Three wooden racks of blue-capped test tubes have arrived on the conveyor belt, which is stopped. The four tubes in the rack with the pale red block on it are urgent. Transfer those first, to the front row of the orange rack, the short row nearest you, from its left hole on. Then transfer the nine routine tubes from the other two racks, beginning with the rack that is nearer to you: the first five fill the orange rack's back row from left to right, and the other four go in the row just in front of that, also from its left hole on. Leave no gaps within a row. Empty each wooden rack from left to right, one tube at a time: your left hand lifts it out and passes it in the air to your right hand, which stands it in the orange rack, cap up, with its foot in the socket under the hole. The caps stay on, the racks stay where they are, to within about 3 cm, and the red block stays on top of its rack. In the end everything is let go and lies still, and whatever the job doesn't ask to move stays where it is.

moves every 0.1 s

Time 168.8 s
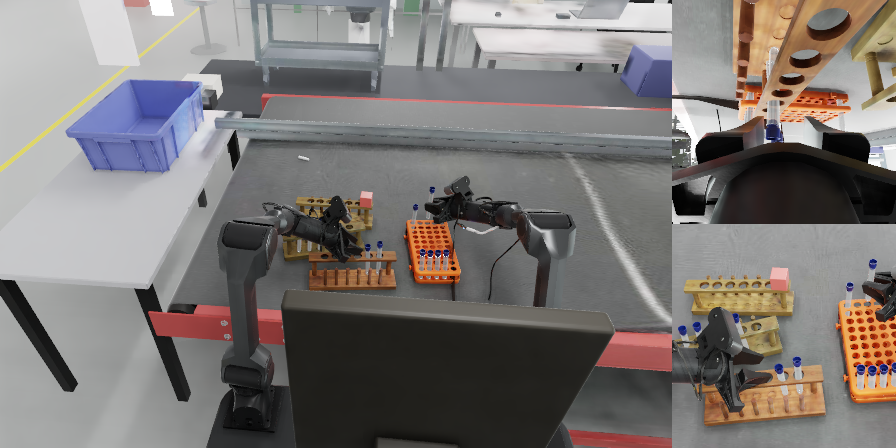C538 R568701524432533566430500428011 L514703478577559525470498595036

R491503503501499501490 L504499492497504497500
R490500503 L503498496499502498500
R490497504501499500504 L501498498
R490495506
R489493507502499501490
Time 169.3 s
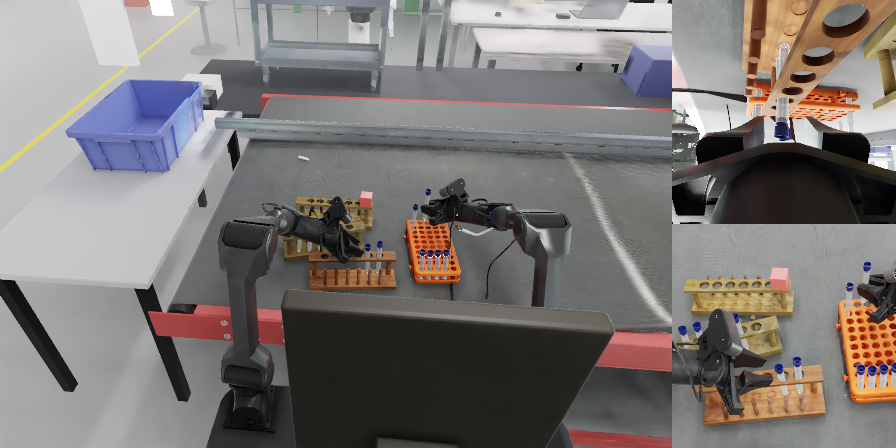C538 R566704526432534565431501428011 L515702477579558523473500596036

R491493505
R493493503501499502504
R495492501
R495492500501499501490
R495492500
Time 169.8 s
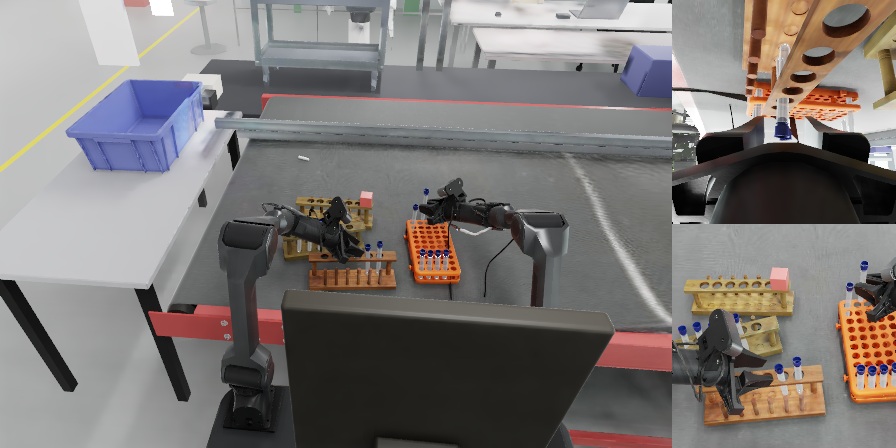C538 R565704527432533565431500428011 L515702477579558522473500596036

R495492500501499501504
R496493500
R498494500501500500490
R499496499
R499497499501500500504
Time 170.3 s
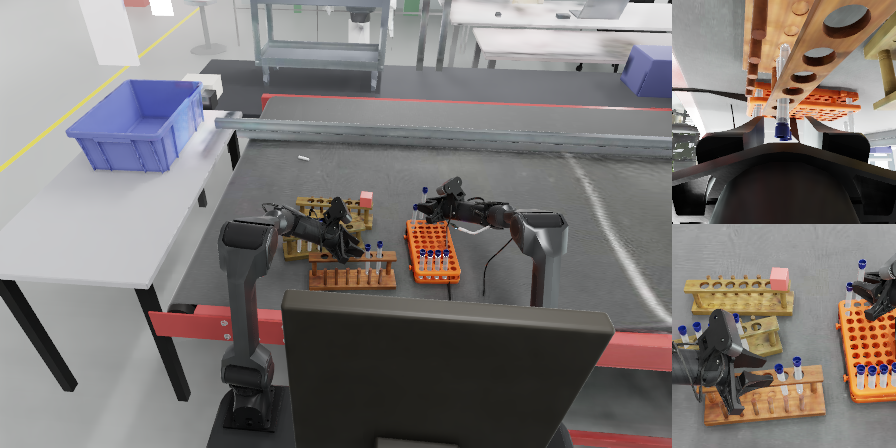C538 R564703527431533565431500428011 L515702477579558522473500596036

R500497500
R500497500501500500490
R500497500
R500498500500500500504
hold
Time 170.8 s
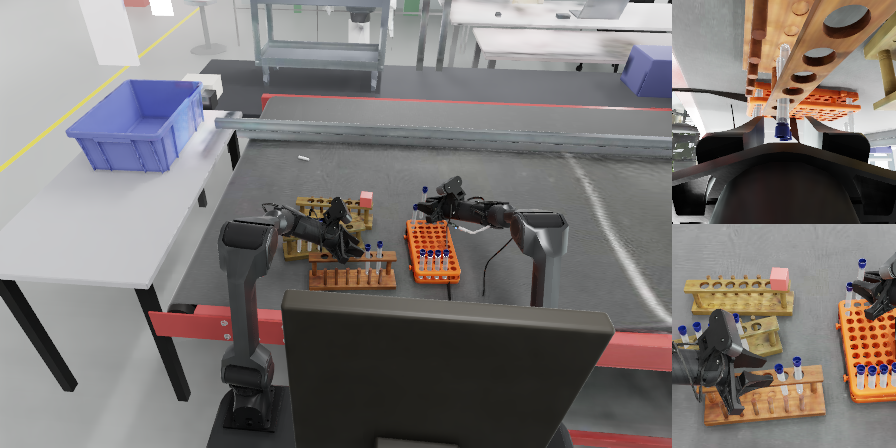C538 R564702527431532565431500428011 L515702477579558522473500596036

R500500500500500500490
hold
R501502499500500500504 L502501502
R501505499 L504503504500499501500
R501507498500500500490 L505504506
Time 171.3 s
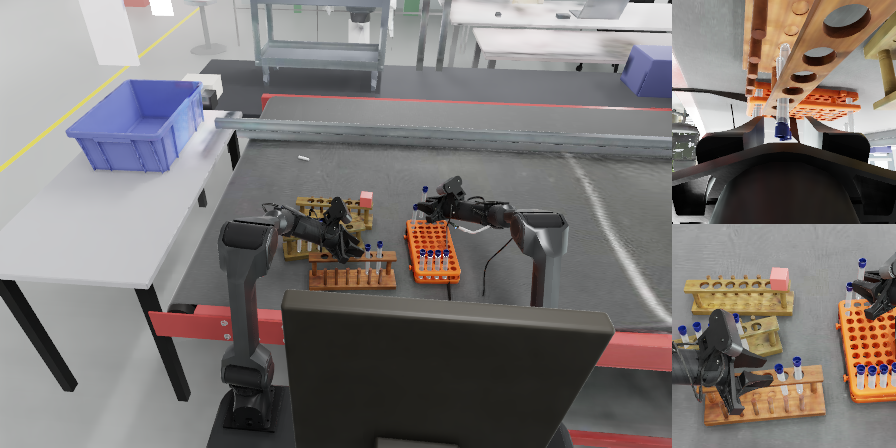C538 R564702527432532566431500428011 L515702477579558522473500596036

R501510498 L507505507
R501513498500500501504 L509504507
R500514498 L509502507
R500516498499499501490 L510501507
R499518497 L510501507
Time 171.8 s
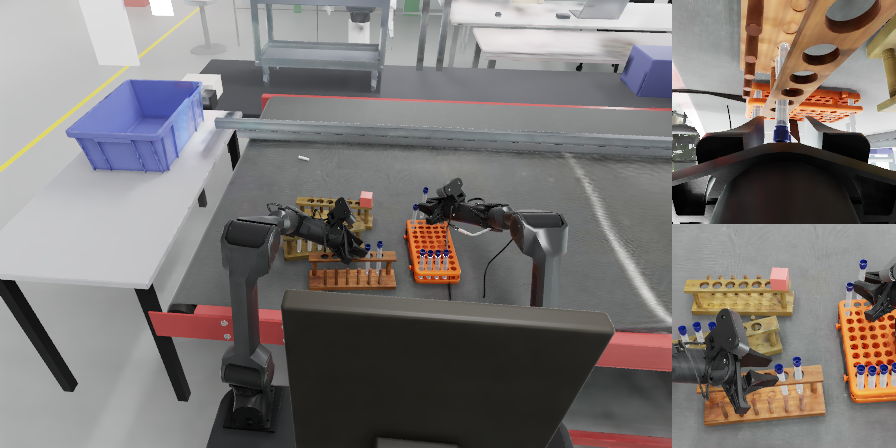C538 R564703528433531567430502429011 L518703478578558522473500596036

R499518496498498501504 L509501507
R499518496498498501500 L510500507
R499518497498499501490 L510500507
R499517497 L509500506
R499517497498499501504 L507499504
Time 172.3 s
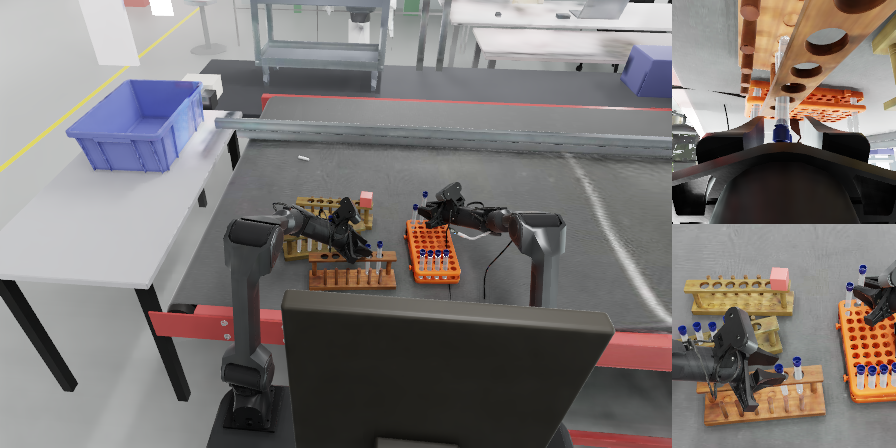C538 R564707528433531567430502429011 L520704478578558522473500596036

R499517496498498501500 L506499502500499500500
R498518496498498501490 L505498502
R499520496497498501490 L504498503
R499523496497499501504 L503499503
R500523496497499501500 L503499503
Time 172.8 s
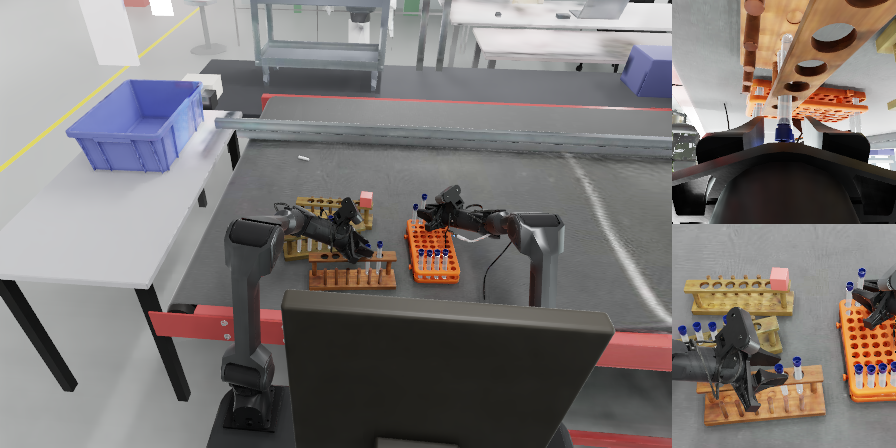C538 R564710528432531567430502428011 L521704478579558522473501596036

R500521496498499501490 L503499503
R499518497 L503499503
R499516496498498501504 L502499503
R498515496498498501500 L501499503
R498515497499498502490 L500499502
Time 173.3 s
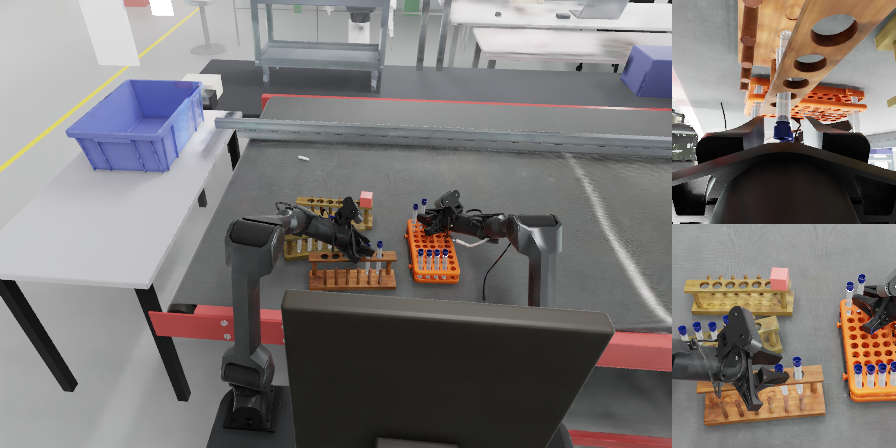C538 R564714528433532567430502429011 L522703479578558523472500596036

R498515497
R498512496499498502504
R497509496499497501500
R497507495499497501490
R498507495499497501490
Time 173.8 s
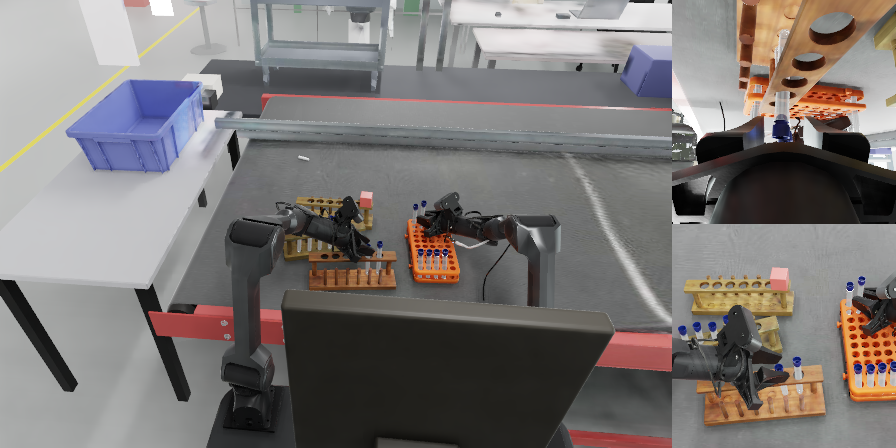C538 R565715528433532567429502429011 L522703479578558523472500596036

R497507495499497501504
R497507496499497501500
R497507496499498501490
R498505497
R499502498500499501504
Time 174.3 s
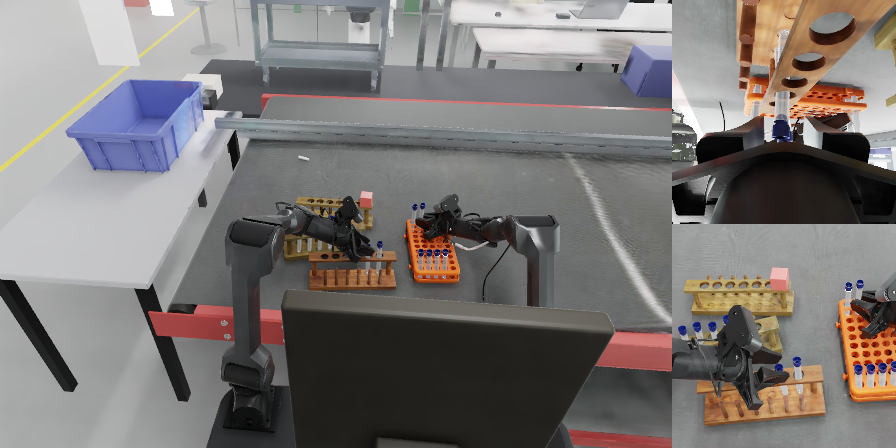C538 R564717527432532566431500428011 L522703479578558523472500596036

hold
R500501499500500500490
hold
R501501500500500500504
hold
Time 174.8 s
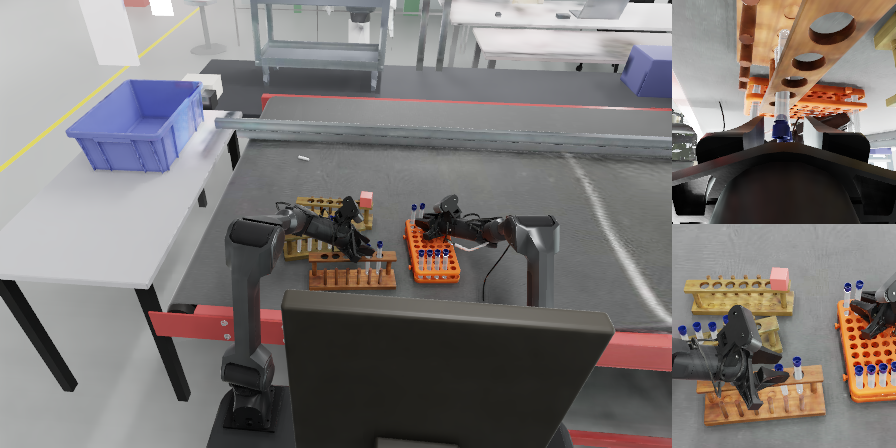C538 R563717527431531565431500427011 L522703479578558523472500596036

R501500500499500500514 L500501500500501500474
R501500500499500500513 L500501500500501500474
R501500500500500500508 L500500500500501500487
hold
hold
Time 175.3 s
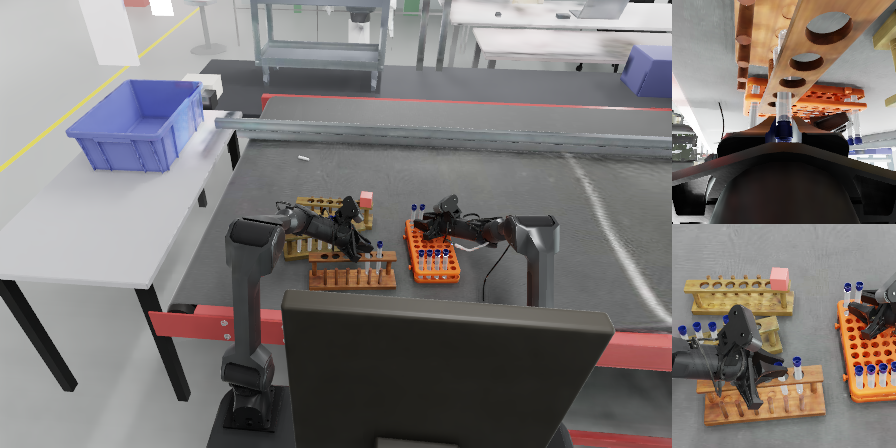C538 R563717527431531565432500427024 L522703479578558523472500596014

hold
R509498495 L500491499500500499506
R516496489 L499482499
R520481484 L499468499
R519465482 L499456499
R512448480501500499500 L499450498
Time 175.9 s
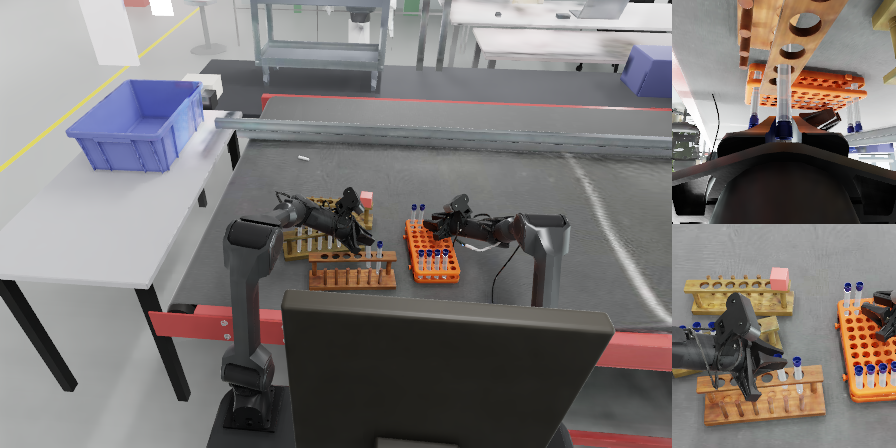C538 R570712522431532565431500427024 L522695479578558522473500596014

R505437478 L498449498
R494449474 L498454496
R488465471 L498458495
R484478470 L498460494
R480484469498502500500 L505464499501497499500
